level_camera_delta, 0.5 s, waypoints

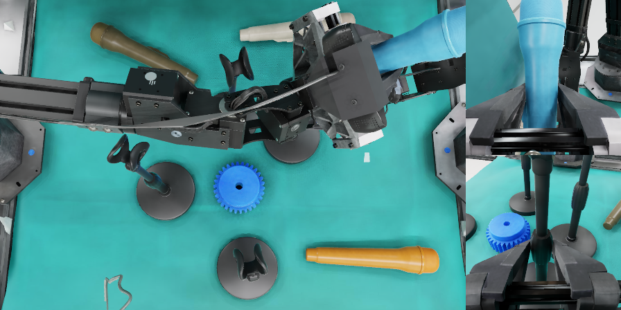R 110 670 201, -93 28 -25, -26 0 96, 23. L 176 443 206, 86 23 45, 37 32 -87, 32. Camera 798, -1 98 20, 100 1 0

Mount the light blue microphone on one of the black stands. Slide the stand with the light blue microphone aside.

R500500500500500500477 L470532497502501501468
